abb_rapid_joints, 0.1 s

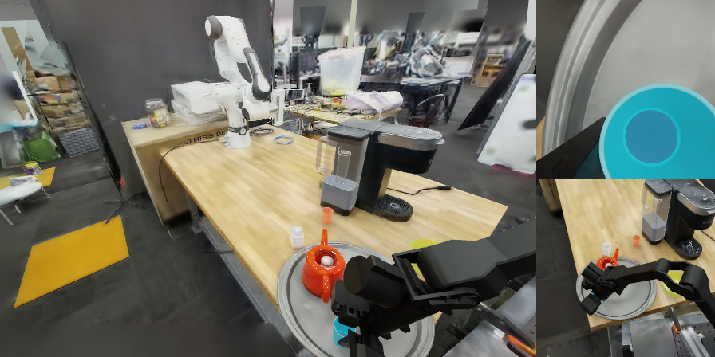R joints 57 131 88 -20 4 8, 295 432 38, 31 34 -89, 74 -67 0, 35. Camera 154 648 528, 79 -36 -50, -43 -90 -4
MoveAbsJ [57.1,130.9,88.4,-20.3,4.5,8.3], vmax, fine, tool0;
g_MoveTo 35.0;

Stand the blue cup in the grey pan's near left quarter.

MoveAbsJ [57.2,130.7,88.1,-20.0,4.5,8.4], vmax, fine, tool0;
g_MoveTo 60.5;
